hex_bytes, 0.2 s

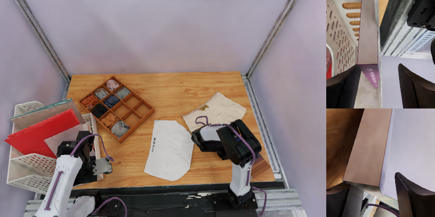R 377 929 314, 90 41 13, 39 -90 17, 45. L -350 845 179, -23 97 -12, 27 -6 -96, 50. Camera 979, 1 85 52, 100 -2 0

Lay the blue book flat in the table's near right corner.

7D37B47B183F7F48266D98048048657FB8008017FD
